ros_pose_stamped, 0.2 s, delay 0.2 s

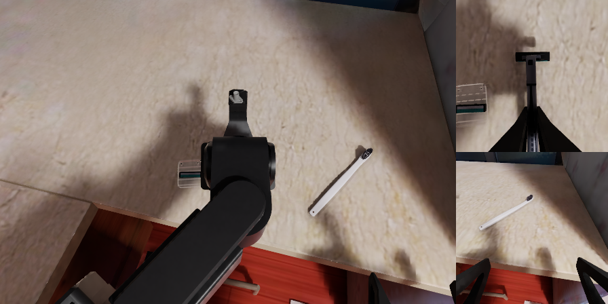R 447 -238 52, 94 -1 -33, -1 -100 3, 99. L 611 4 38, 48 4 -88, 9 -100 1, 10. Camera 362 -8 456, 56 6 -83, 10 -100 -1
right_pose: {position: {x: 0.4466, y: -0.2381, z: 0.0520}, orientation: {x: 0.817, y: 0.006, z: 0.577, w: 0.013}}
right_gripper: {position: 0.0987}
left_pose: {position: {x: 0.6105, y: 0.0038, z: 0.0380}, orientation: {x: -0.967, y: -0.043, z: -0.249, w: 0.008}}
left_gripper: {position: 0.0103}

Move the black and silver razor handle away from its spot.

left_pose: {position: {x: 0.6091, y: 0.0078, z: 0.0157}, orientation: {x: -0.970, y: -0.048, z: -0.239, w: 0.011}}
left_gripper: {position: 0.0000}
